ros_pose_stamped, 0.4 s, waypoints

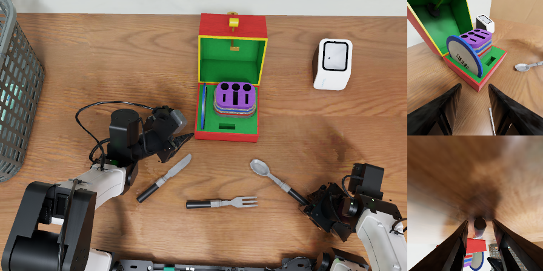R 170 -234 14, 27 34 -90, -77 64 1, 40. L 344 81 92, 52 -73 -45, -82 -58 0, 45. Camera 27 26 893, 35 1 -94, 0 -100 -1
right_pose: {position: {x: 0.1703, y: -0.2337, z: 0.0144}, orientation: {x: -0.412, y: 0.885, z: 0.098, w: 0.196}}
right_gripper: {position: 0.0403}
left_pose: {position: {x: 0.3443, y: 0.0812, z: 0.0920}, orientation: {x: 0.756, y: -0.391, z: 0.466, w: 0.240}}
left_gripper: {position: 0.0452}

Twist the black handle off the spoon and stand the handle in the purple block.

right_pose: {position: {x: 0.1731, y: -0.2319, z: 0.0136}, orientation: {x: -0.408, y: 0.886, z: 0.095, w: 0.200}}
right_gripper: {position: 0.0400}
left_pose: {position: {x: 0.3434, y: 0.0814, z: 0.0918}, orientation: {x: 0.756, y: -0.391, z: 0.468, w: 0.238}}
left_gripper: {position: 0.0455}
